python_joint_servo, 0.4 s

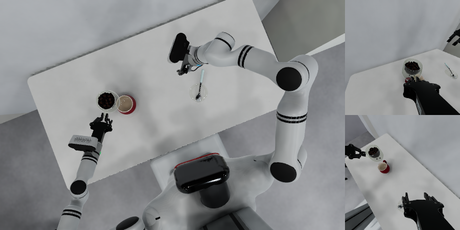R joints 99 59 -7 75 140 -44 -197, 435 -132 268, 21 21 -95, 72 -69 0, 61. L joints -4 -60 135 103 -145 -1 83, 385 249 196, 67 -42 -61, -53 -85 0, 11. Camera 229 9 1301, 4 -2 -100, -42 -91 0
right.servo_j([1.721, 1.023, -0.129, 1.312, 2.450, -0.760, -3.430])
right.gripper.move(0.061)
left.servo_j([-0.072, -1.044, 2.358, 1.799, -2.539, -0.014, 1.442])
left.gripper.move(0.011)

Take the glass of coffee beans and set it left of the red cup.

right.gripper.move(0.062)
left.servo_j([0.135, -1.054, 2.174, 1.737, -2.533, -0.134, 1.477])
left.gripper.move(0.000)
